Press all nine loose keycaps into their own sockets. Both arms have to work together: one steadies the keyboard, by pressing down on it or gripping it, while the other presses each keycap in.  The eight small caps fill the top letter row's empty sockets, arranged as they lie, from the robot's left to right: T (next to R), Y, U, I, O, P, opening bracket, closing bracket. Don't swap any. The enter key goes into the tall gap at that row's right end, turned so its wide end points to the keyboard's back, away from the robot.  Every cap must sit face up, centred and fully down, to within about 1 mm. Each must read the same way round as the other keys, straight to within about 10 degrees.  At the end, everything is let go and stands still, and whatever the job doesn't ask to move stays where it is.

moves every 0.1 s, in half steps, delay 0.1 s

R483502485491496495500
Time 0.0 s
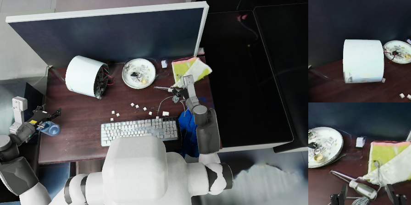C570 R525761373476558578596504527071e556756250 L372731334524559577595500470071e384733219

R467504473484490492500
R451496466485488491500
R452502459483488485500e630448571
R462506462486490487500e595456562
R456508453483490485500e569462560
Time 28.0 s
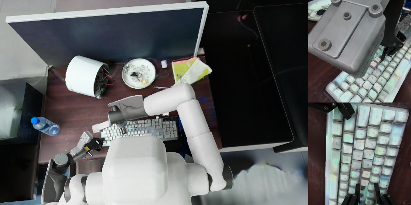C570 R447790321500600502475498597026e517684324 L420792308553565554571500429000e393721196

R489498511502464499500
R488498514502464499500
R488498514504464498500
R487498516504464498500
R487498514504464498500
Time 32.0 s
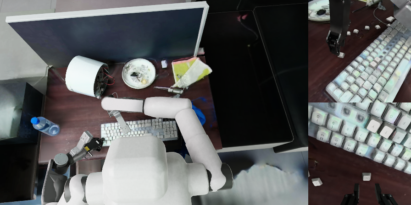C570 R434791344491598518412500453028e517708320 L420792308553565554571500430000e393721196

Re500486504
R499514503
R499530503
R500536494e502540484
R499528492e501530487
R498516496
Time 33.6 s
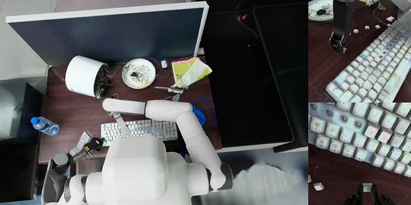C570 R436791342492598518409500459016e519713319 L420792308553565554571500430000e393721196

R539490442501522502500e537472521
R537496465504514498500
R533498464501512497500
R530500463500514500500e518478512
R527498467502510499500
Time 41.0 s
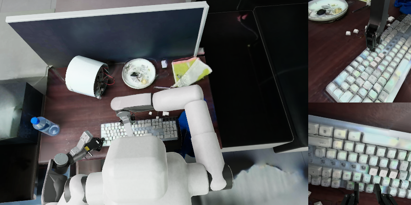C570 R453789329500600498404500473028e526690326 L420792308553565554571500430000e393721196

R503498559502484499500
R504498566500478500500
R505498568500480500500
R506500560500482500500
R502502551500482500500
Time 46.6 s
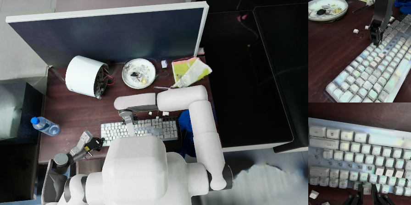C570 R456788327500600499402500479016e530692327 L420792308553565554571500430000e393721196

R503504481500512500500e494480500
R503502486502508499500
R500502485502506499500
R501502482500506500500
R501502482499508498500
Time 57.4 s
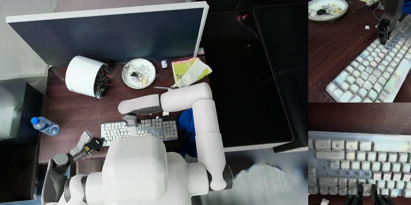C570 R461789324500600501401500488015e534688327 L420792308553565554571500430000e393721196

R498496479e494484500
R497496482500504500500e491482499
R500494494
R498496496
R499496498
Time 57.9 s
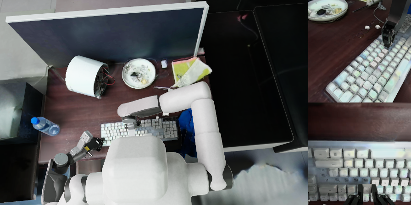C570 R460789321500600501400500491015e533687327 L420792308553565554571500430000e393721196

R499496498
R499496498
R499496498
R499496498
R499496498
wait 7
R501506502
R501512502
R503516501
R504512500
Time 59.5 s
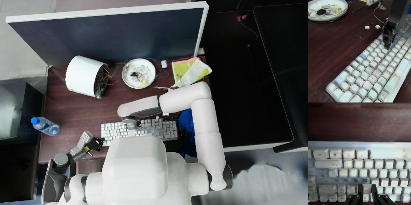C570 R460789321499600501400500491015e533687327 L420792308553565554571500430000e393721196

R502508499
R501508502
R501506502499500498514
R500504500499500498510
R500504500500500500506
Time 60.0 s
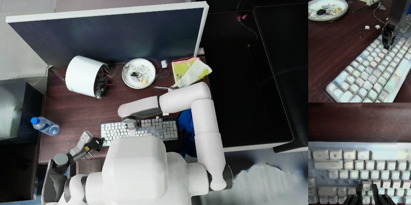C570 R461790321500600500400500491022e532688327 L420792308553565554571500430000e393721196

R500504500
R502502499
R502498499
R503498501500500500475 L499504498
R503498501500500500475 L498506496
R503502501500500500486 L498506496
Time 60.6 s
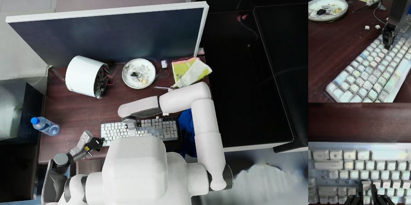C570 R461790321500600500400500491007e532688327 L420792308553565554571500430000e393721196

R502506499 L498506496
R500510500 L498506496
R503512501 L498506496
R503512501 L498506496
R500512500 L498506496
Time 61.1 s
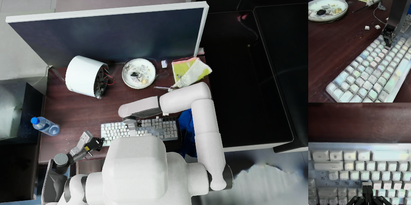C570 R461791321500600500400500492000e533688327 L420792308553565554571500429000e393721196

R500512500 L498506496
R500512500 L498506496
R502508499 L499504498
R500506500 L500502500
hold
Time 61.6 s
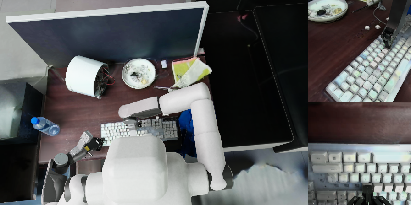C570 R461793321500600500400500492000e532689327 L420792308553565554571500429000e393721196

hold
hold
hold
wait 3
R502486499
R502472499
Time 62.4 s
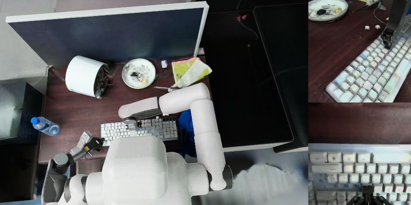C570 R461793321500600500400500491000e532689327 L420792308553565554571500430000e393722196

R509472527498484501529
R518482553500470500529
R527492575503474501522
R531496574502476499505
R531498569502480499500
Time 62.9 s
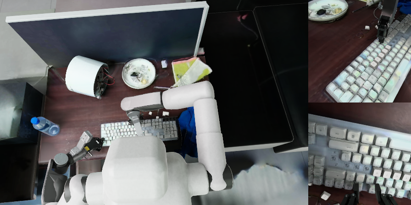C570 R465789330500600499404500471028e535685327 L420792308553565554571500430000e393722196

R526496567500482500500
R526496563500482500500
R524498557503486501500
R519498544502488499500
R511498526500494500500
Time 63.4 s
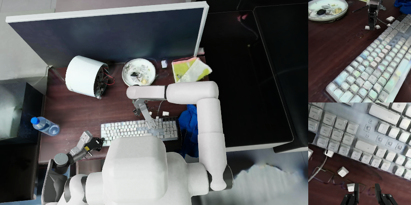C570 R471789344500600500411500455028e538685327 L420792308553565554571500430000e393722196

R507502521500494500500e511518500
R509504520500490500500e511522500
R508506518499492503500
R506504515501492502500
R506502515500494500500
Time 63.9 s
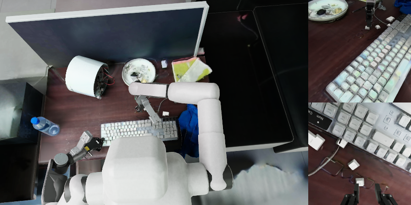C570 R473790349500600500415500447028e539687327 L420792308553565554571500430000e393722196

R504502514500494500500
R502502514501494502500
R500502511498494501500
R501500508
R497500503
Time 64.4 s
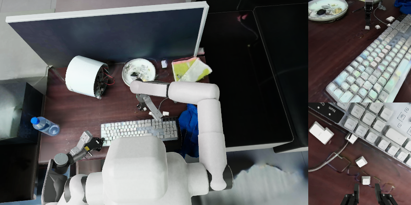C570 R475791353501600499418500442028e539688327 L420792308553565554571500430000e393722196

hold
hold
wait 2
R498514501
R498532501
R501534497
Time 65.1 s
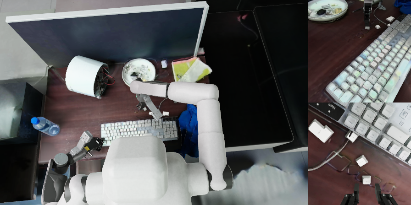C570 R474793353500600500418500442028e539690327 L420792308553565554571500430000e393722196

R503528497
R502516499
R501510497
R502504499500500500482
R502502499500500500482
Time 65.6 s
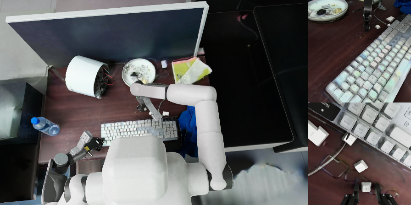C570 R474798353500600499418500442028e538693327 L420792308553565554571500430000e393722196

R502502499500500500488
R504502498
R504482498
R504462498
R496450480502516499506
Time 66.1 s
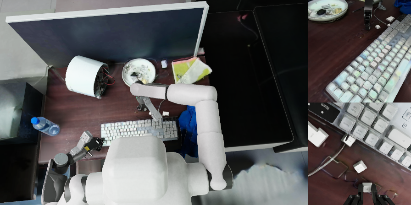C570 R474796352500600499418499442015e538692327 L420792308553565554571500430000e393722196

R488452455502530499500
R483472438500528500500
R483488433500524500500e511498500
R486496436500520500500e506504500
R484500435498520501500
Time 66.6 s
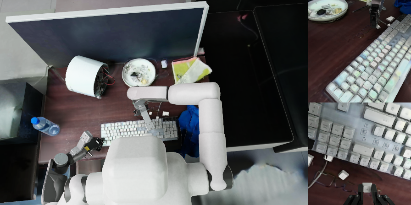C570 R471789340500600501407501463015e540687327 L420792308553565554571500430000e393722196

R487500443498520501500
R486500447498514501500
R490500456500512500500e487488501
R494500470500506500500e487484501
R499500481499506498500
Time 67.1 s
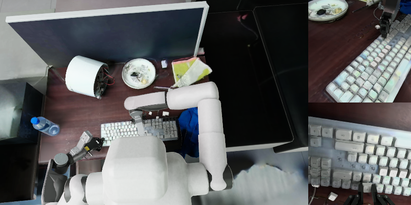C570 R467789328499600500402499478015e539687327 L420792308553565554571500430000e393722196

R497500482499510498500
R495500478500510500500
R495500478498508501500
R498500479498508501500e491488499
R497500482500508500500e489486500
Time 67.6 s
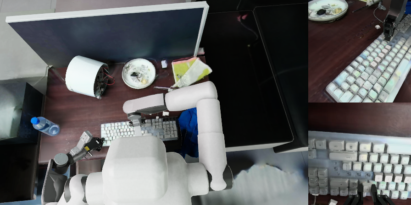C570 R466789324499600500401499487015e538686327 L420792308553565554571500430000e393722196

R500500485501506497500
R501500487
R501500493
R502500495
hold
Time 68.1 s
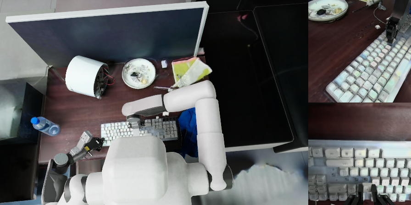C570 R465789321500600500400500491015e537685327 L420792308553565554571500430000e393722196

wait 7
R501506502
R500510504
R500510504
R499508503
R499506503
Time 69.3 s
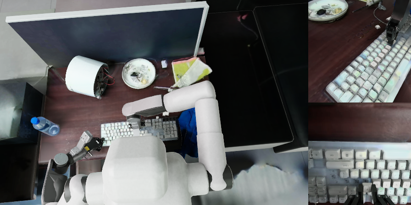C570 R466790321500600500400500491015e536686327 L420792308553565554571500430000e393722196

R499504503500500500514
R499504503500500500511
R499502503500500500507
R498502501
R498500501
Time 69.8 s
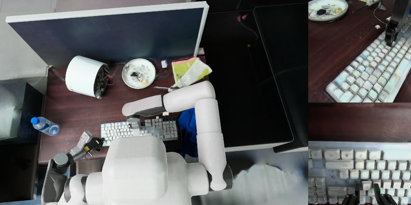C570 R466791321500600499400500491025e536686327 L420792308553565554571500430000e393722196

R501498502
R502496499501500502475 L499504498
R504496498501500502475 L498506496
R502502499500500500486e496492500 L498506496
R499506503e493494499 L498506496
R500508504 L498506496
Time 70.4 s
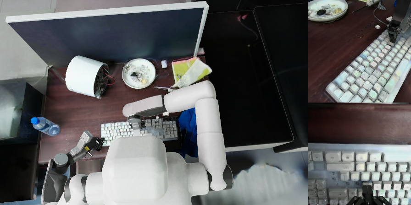C570 R466791320500600499400500491000e536685327 L420792308553565554571500429000e393721196

R500508504 L498506496
R499510503 L498506496
R499510503 L498506496
R499510503 L498506496
R501510502 L498506496
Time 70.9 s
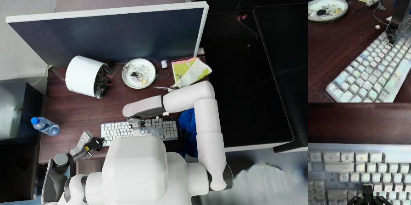C570 R466792321500600499400500491000e536686327 L420792308553565554571500429000e393721196

R500506500 L499504498
L500502500
hold
hold
hold
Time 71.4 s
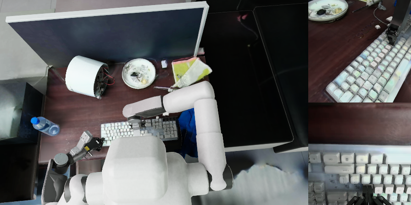C570 R466793321500600499400500491000e536686327 L420792308553565554571500430000e393722196

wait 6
R501486502
R501472502
R510472519501512502529
R523482538501526502529
R536492554500528500522
R539494562500526500505
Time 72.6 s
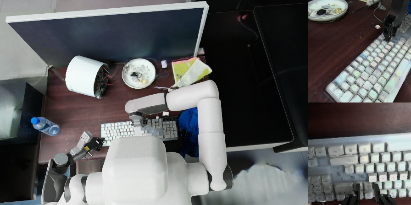C570 R469790326500600500400500502026e540684327 L420792308553565554571500430000e393722196

R533496551500520500500
R532496545500518500500
R530498541500518500500
R529498542500516500500e514486498
R523498534500514500500e508484499
